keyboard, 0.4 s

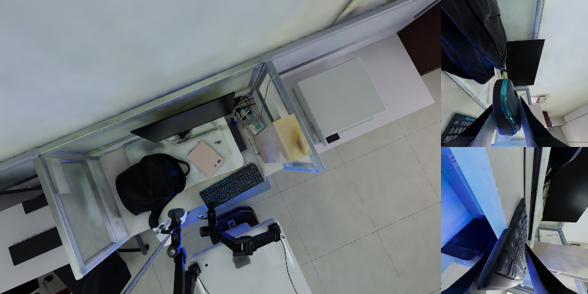R -69 1337 -283, -12 25 96, -2 -97 25, 49. L -272 1119 -299, -9 0 100, -1 -100 0, 36. Camera 1339, 0 100 9, 100 0 0

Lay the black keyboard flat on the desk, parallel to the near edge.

R> d17 r2 s37 k2 q4 L> x21
